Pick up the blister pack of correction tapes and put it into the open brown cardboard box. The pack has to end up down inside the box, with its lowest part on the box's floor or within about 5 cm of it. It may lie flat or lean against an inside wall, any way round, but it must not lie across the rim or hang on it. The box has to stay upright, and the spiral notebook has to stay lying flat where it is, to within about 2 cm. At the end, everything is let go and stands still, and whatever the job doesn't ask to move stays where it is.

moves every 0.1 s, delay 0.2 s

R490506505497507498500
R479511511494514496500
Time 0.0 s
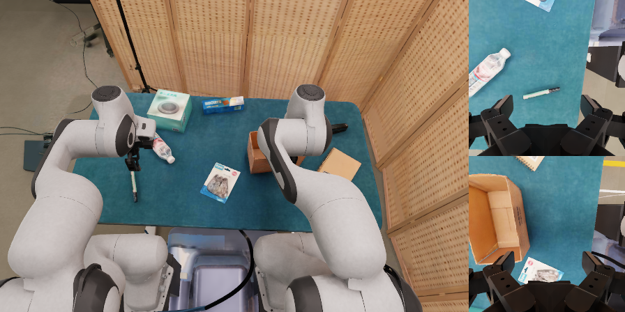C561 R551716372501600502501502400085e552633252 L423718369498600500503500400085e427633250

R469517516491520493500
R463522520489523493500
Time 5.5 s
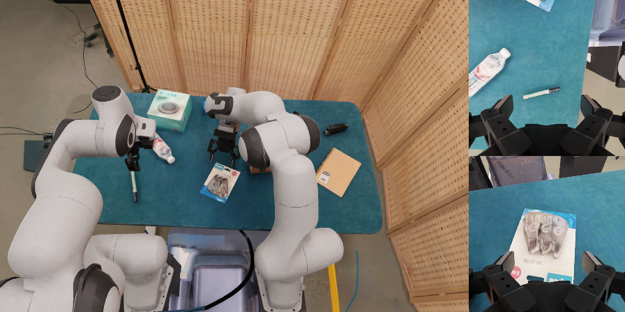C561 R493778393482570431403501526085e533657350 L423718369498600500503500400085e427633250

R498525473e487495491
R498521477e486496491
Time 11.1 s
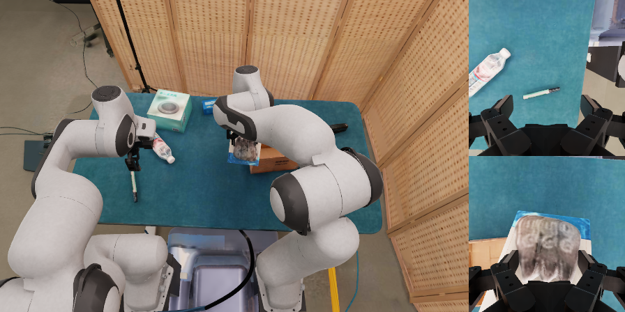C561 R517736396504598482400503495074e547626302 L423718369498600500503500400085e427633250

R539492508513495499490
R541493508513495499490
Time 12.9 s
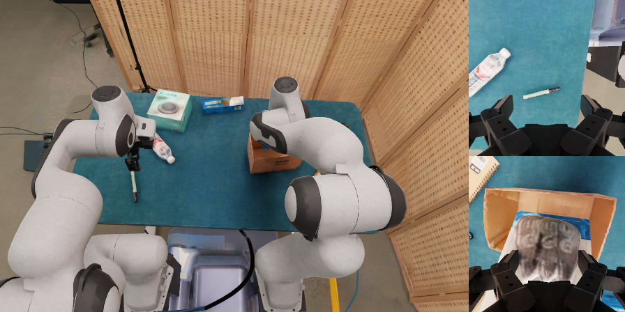C561 R550737413509598518403513480074e554625296 L423718369498600500503500400085e427633250

R505494491503500500490
R504494491503500501490
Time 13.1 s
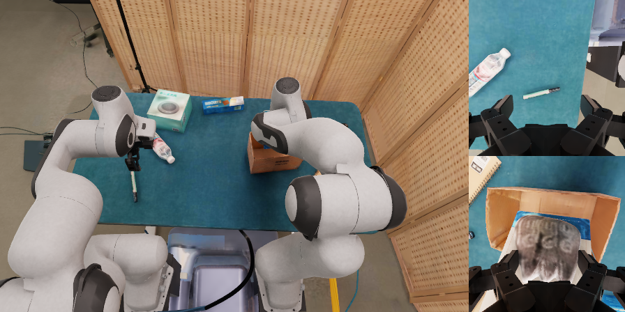C561 R551737413509598518403513480074e555625296 L423718369498600500503500400085e427633250

R504494491503500501490
R504494491503500501490
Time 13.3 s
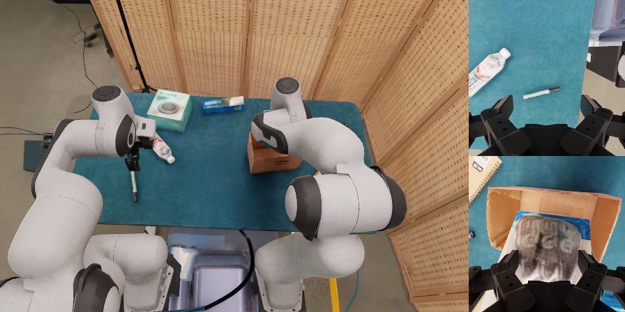C561 R551737413510598519403514479074e555625295 L423718369498600500503500400085e427633250

R503495493
R501497495
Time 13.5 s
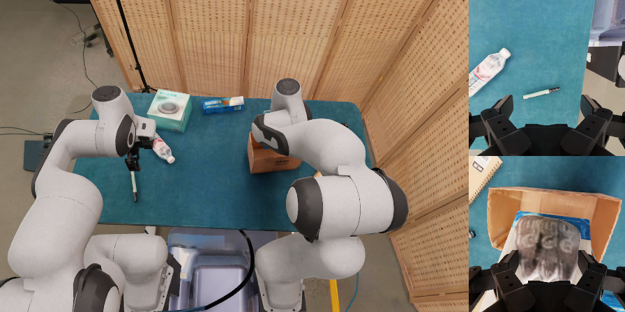C561 R551737412509598520403514479074e555625294 L423718369498600500503500400085e427633250

hold
hold
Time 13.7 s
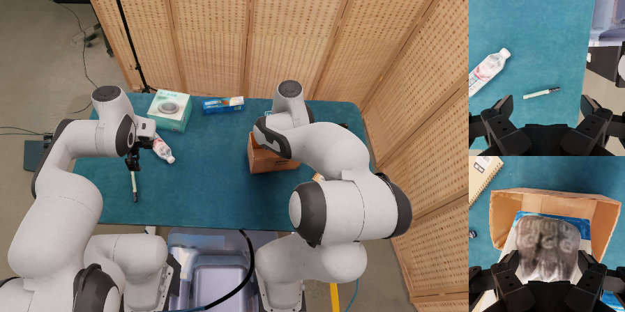C561 R552736411509597521403513479074e556625292 L423718369498600500503500400085e427633250

R500502503
R500502504
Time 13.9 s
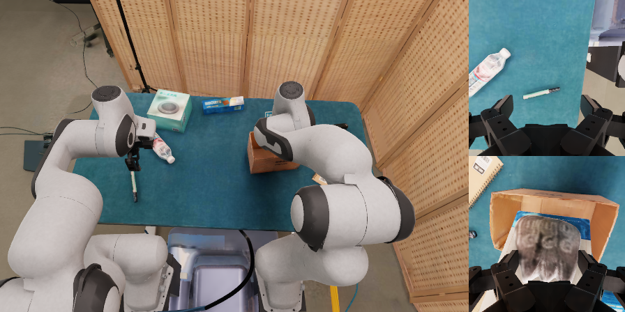C561 R552735410508597522403513479074e557625290 L423718369498600500503500400085e427633250

R500502504
R500502504
R500502504
R500502504
R500502504
R500502504
R500517504
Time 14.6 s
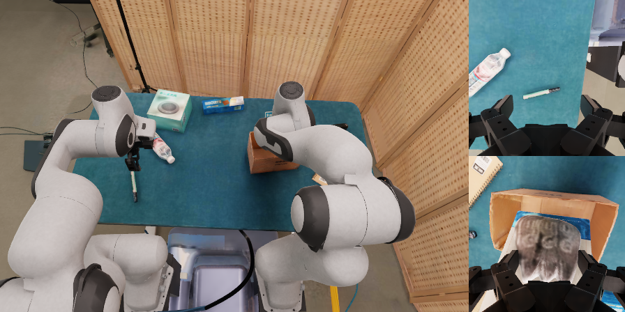C561 R552735410508597522403513479074e557625290 L423718369498600500503500400085e427633250

R499531505498499499490
R499544505
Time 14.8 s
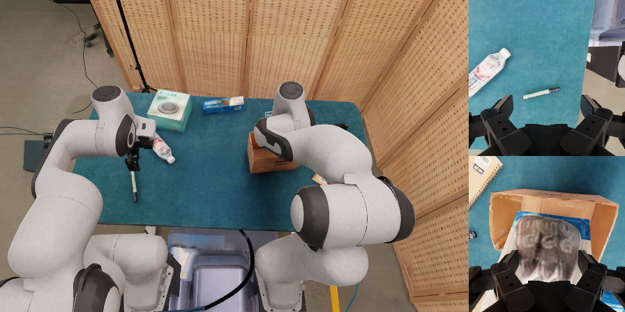C561 R552736410508597522403513480074e557625291 L423718369498600500503500400085e427633250

R499538503
R499541500497499500490
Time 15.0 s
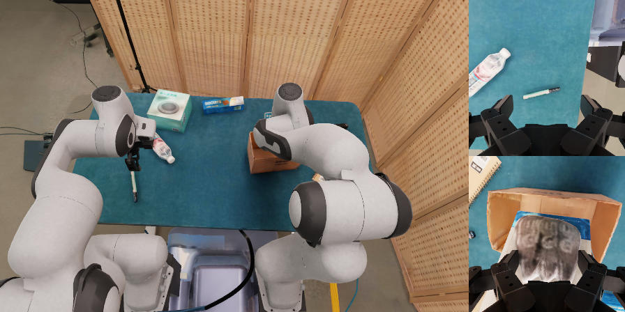C561 R552739411509597522403513479074e556625294 L423718369498600500503500400085e427633250

R499541498
R499544498498500501490
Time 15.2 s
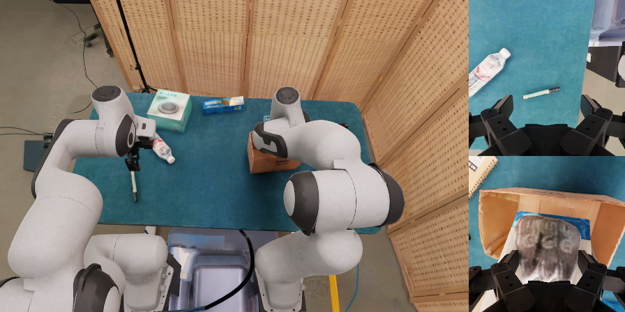C561 R552746412510597520403514479074e554626299 L423718369498600500503500400085e427633250

R498547497497500501490
R498546496497501501490
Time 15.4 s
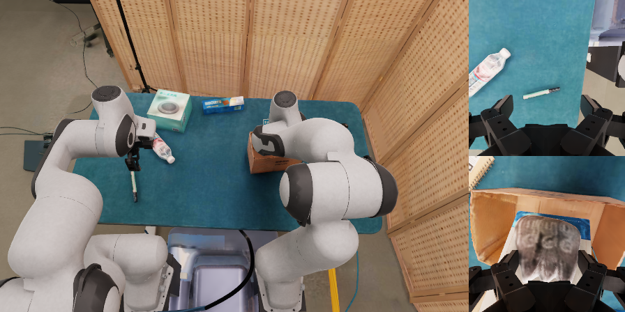C561 R552751412510598520404515478074e552626304 L423718369498600500503500400085e427633250

R497541497497501502490
R497534498
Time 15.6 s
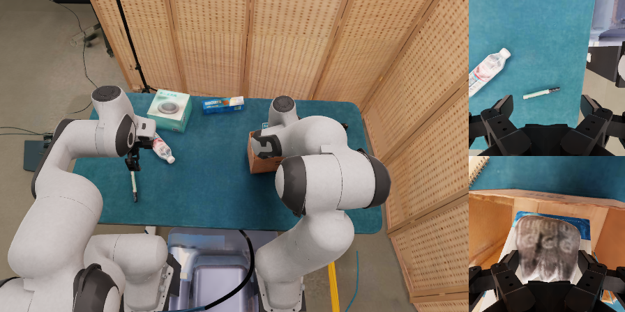C561 R552758412511598519404515478074e551628309 L423718369498600500503500400085e427633250

R497525499
R497519499
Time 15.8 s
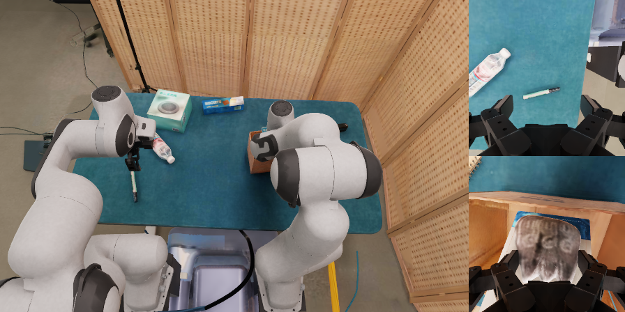C561 R552765411511598517403515478074e549629314 L423718369498600500503500400085e427633250

R496514500
R496511500
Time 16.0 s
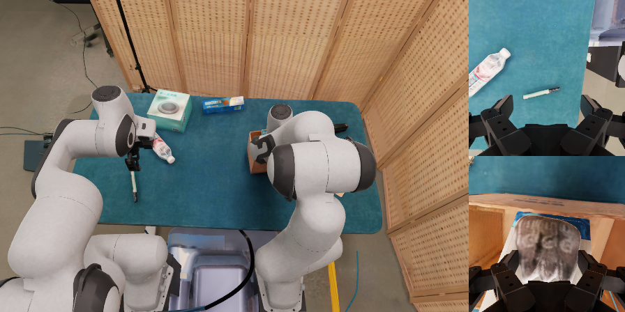C561 R552769411511598517403514479074e548630317 L423718369498600500503500400085e427633250

R496510500
R496510500499498501490
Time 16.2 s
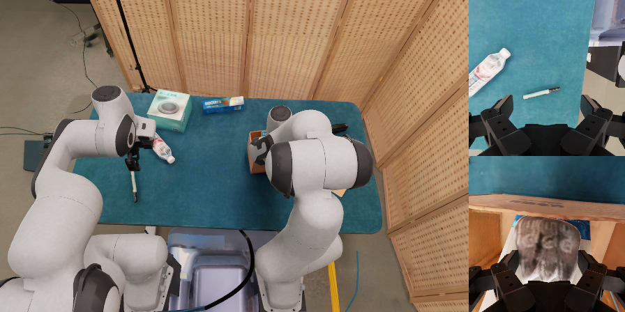C561 R552771411511598517403514480074e547631319 L423718369498600500503500400085e427633250

R496510500
R496510500
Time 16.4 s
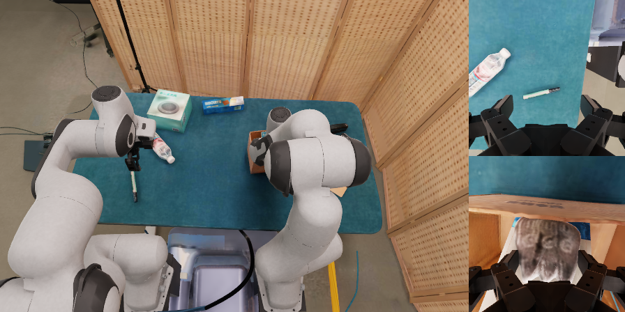C561 R552772411511598517403514480074e547632320 L423718369498600500503500400085e427633250

R495507501
R495504501
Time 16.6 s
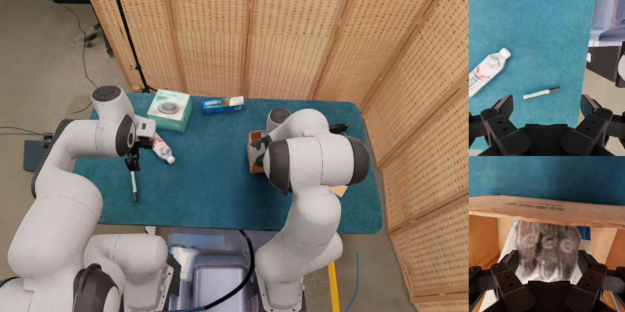C561 R553774411511598516403514479074e546632321 L423718369498600500503500400085e427633250

R495502501
R495500502
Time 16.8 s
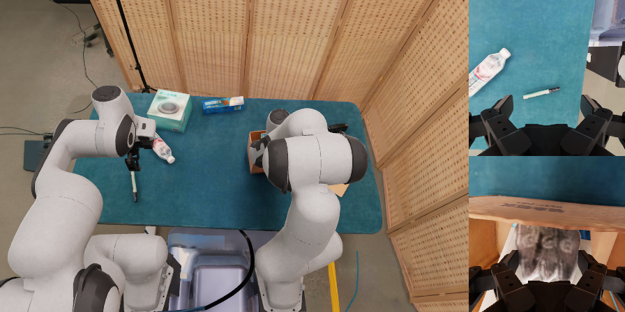C561 R553775411511598516403514479074e546633322 L423718369498600500503500400085e427633250

R496500502
R496500502
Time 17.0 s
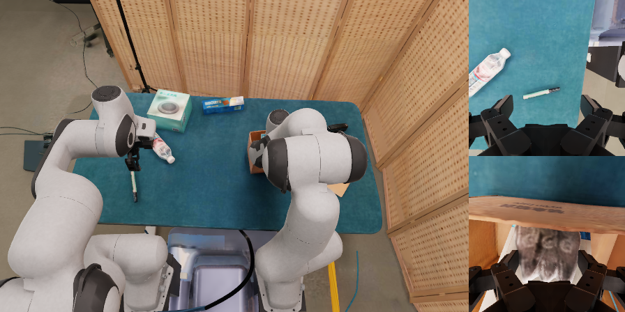C561 R553775411511598516403514479074e546633322 L423718369498600500503500400085e427633250

R496500502
R498500501
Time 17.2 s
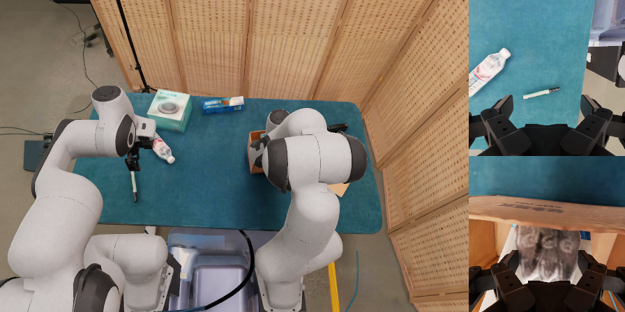C561 R552775411511598516403514479074e546633322 L423718369498600500503500400085e427633250

hold
hold
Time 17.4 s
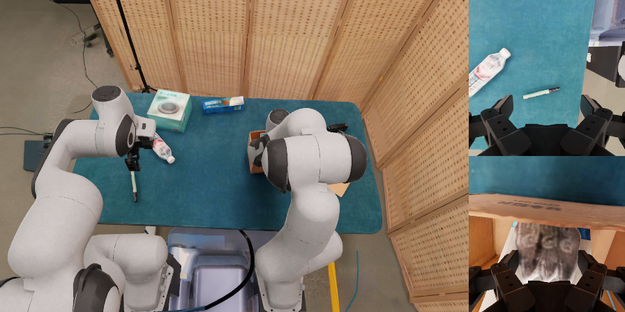C561 R551775411510598516403513478074e546633323 L423718369498600500503500400085e427633250

hold
R500500500499500500514
